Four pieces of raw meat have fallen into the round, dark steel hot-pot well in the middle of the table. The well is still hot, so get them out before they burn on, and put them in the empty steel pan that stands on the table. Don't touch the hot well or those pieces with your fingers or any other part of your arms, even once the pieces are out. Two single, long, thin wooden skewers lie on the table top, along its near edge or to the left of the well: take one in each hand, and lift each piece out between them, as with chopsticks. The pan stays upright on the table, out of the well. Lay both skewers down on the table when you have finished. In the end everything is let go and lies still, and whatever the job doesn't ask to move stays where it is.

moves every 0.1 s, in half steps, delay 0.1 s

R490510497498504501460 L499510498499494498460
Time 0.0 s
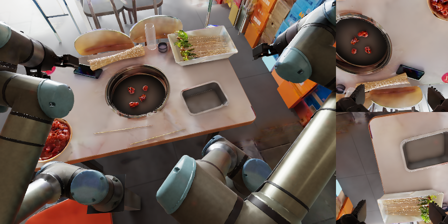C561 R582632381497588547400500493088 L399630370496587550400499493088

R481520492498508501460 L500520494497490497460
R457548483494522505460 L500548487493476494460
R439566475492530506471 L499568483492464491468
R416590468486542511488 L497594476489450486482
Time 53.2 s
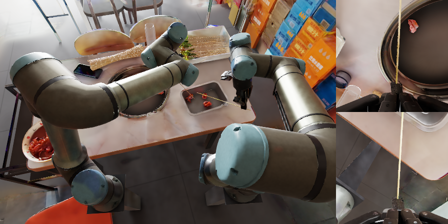C561 R578689363529588464564510577002 L475688433469587538437511423002

R425428609493466481498 L357478484493466496498
R413440616495464482498 L348492484493466496498
R402462617496464480498 L349512482493464496498
R403474615496464480498 L354526477493464496498
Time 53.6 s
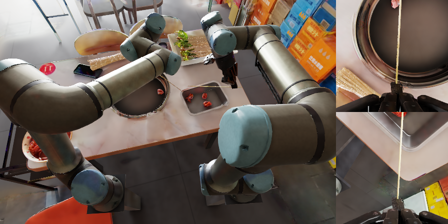C561 R565676383548582469546507589002 L449685430464589527455508411002

R405496609498464479498 L369544471493466496498
R407506608500464479498 L379554466493466496498
R410520605500464479498 L393566460493466494498
R411524603499464481498 L399572455493464494498
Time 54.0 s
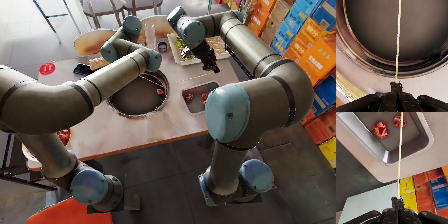C561 R548675404564574481525503597002 L425693425461591514476505403002

R409528596499464481498 L409578454493466494498
R405528593501466482498 L414576453495468494498
R416526577503470484498 L431566458495472494498
R427524564502474486498 L442554464497476495498
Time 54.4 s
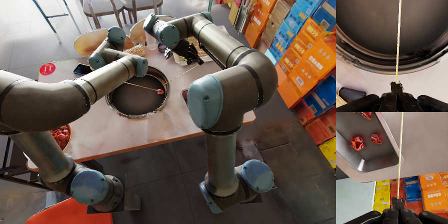C561 R532680421575566497504501600002 L408707417462593503497502400002

R452516542503482490498 L465536477497484497498
R464510529502488494498 L475524484499490498498
R486504512 L493510494
R490502505 L497504495
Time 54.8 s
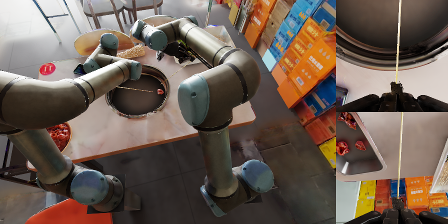C561 R524682429579562506493499600002 L401713413464593498507501400002

R498502501
hold
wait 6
R501512496500502500498 L512512508501502498498
R500524492499504502498 L523524513499504496498
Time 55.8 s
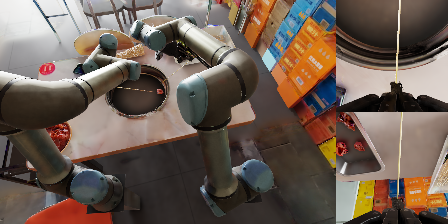C561 R523683429579561506493499600002 L401714412464593498507501400002

R502542488499506504498 L539546516500504494498
R500550487499506504498 L545558516500504494498
R499550489 L545558511
R496546493 L538552507
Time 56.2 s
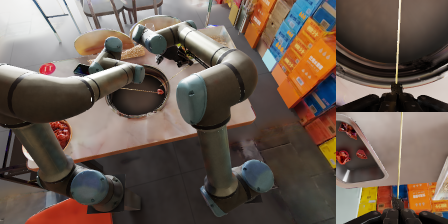C561 R523690427578563504496500600002 L408722415468595499505501400002

R498528493 L521530506
R499516489 L508518509
R502504486 L498504512
R501500484 L498504514
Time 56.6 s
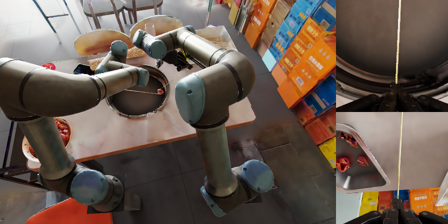C561 R522695426578563503496500600002 L412727416468595499505501400002

R502498488 L498502514
R500498487 L497502511
R500500492 L498500508
R500500494 L499500504
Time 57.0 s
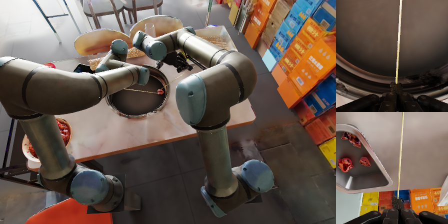C561 R522695424578563504496499600002 L412727418468595499505500400002

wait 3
R499496498 L498496501
R498492499 L496492501
R496486499 L494488500
R496482499 L493484502
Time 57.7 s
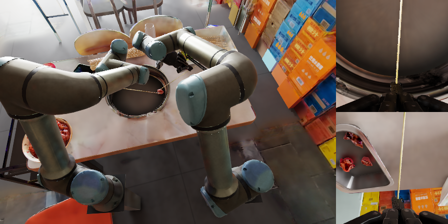C561 R522694424578563503496500600002 L411727419468595499505500400002

R496484499 L495486503
R496488499 L495488503
R498492501 L498494501
R499496502 L498496501
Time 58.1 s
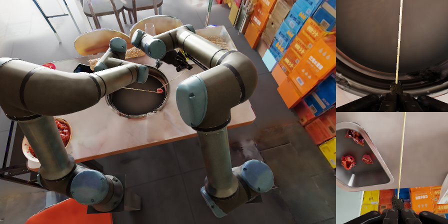C561 R521692423578563503496500600002 L411725419468595499505500400002

R499498502
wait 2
R500494500 L500494500
R500490500 L500488500
R502478499 L500476500
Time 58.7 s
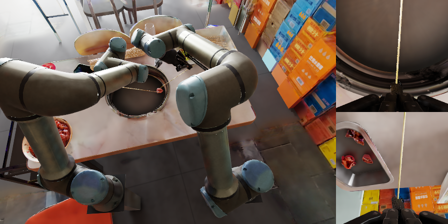C561 R521691423578563503496500600002 L411724419468595499505500400002

R502468499 L502468501
R511452497 L511456497
R521444494 L520448496
R539436489 L538438491
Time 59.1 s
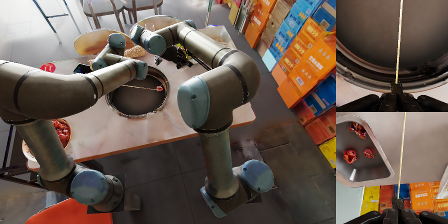C561 R522685423578563503496500600002 L411718419468595499505500400002

R550434486 L550434488
R570434481 L570434481
R580434478 L580436478
R591438475 L591442475
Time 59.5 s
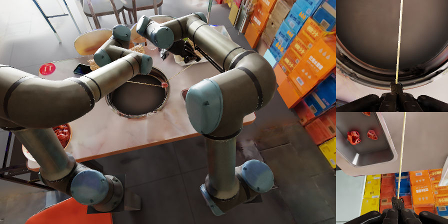C561 R532673420578563503496499600002 L421706416468595499505500400002

R591442475 L591444475
R595454474 L597454475
R598462473 L598462473
R605476471 L605476471
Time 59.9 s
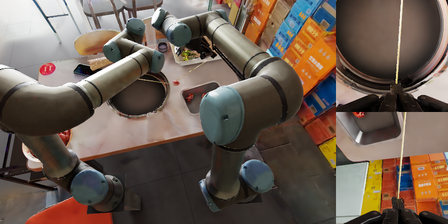C561 R549663416578563503496499600002 L438696412468595499505501400002

R607482471 L605484471
R607494470 L607494470
R607500470 L607502470
R605510471 L605514469
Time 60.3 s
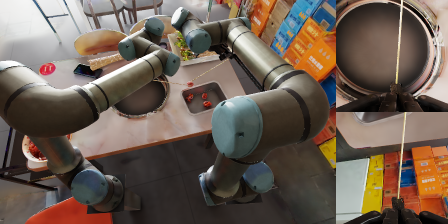C561 R568661410578563503496499600002 L457693407468595499505501400002

R602516472 L602522472
R596528472 L596532472
R592536473 L592540473
R578544477 L578548477
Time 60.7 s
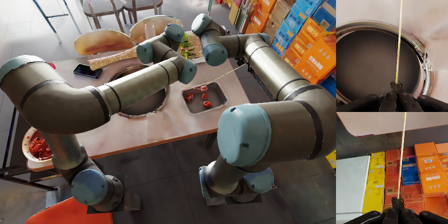C561 R586664405577563504496499600002 L475697402468595499505501400002

R568548481 L568552481
R551548484 L550550486
R541546487 L539548487
R523538492 L521540492
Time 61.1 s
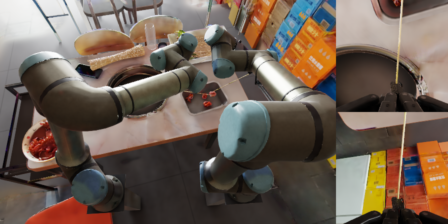C561 R598673402578563504496499600002 L487705399468595499505501400002

R514532496 L512534493
R505520497 L503524497
R503514497 L503518497
R501508498 L501510496
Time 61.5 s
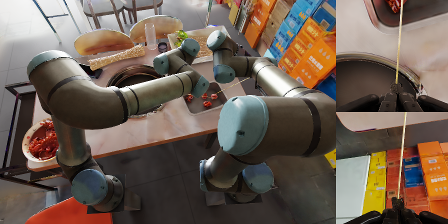C561 R600677401578563504496499600002 L489710399468595499505501400002

R501504498 L501506496
L499504496
L501504498
L501504498
L501504498
